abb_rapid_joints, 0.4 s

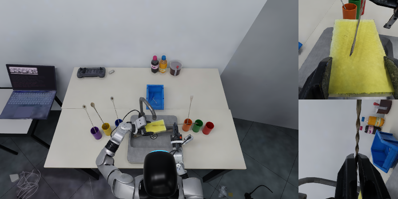R joints -3 -4 17 -27 76 -15 -14, 336 -108 172, 99 3 15, 15 -15 -98, 5. L joints -49 46 -27 1 -37 30 -53, 329 27 143, 21 -89 -40, -97 -23 0, 58. Camera -86 32 1086, 54 1 -84, 0 -100 -1
T_ROB_R: MoveAbsJ [-2.8,-4.0,17.4,-27.1,76.2,-15.3,-14.4], vmax, fine, tool0;
T_ROB_R: g_MoveTo 4.7;
T_ROB_L: MoveAbsJ [-49.2,45.6,-27.0,1.2,-37.2,29.6,-52.6], vmax, fine, tool0;
T_ROB_L: g_MoveTo 58.4;

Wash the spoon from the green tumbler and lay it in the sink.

T_ROB_R: MoveAbsJ [-2.8,-4.2,17.5,-26.9,76.2,-15.6,-14.6], vmax, fine, tool0;
T_ROB_R: g_MoveTo 0.0;
T_ROB_L: MoveAbsJ [-48.1,47.2,-25.4,2.8,-37.6,27.4,-55.0], vmax, fine, tool0;
T_ROB_L: g_MoveTo 34.9;
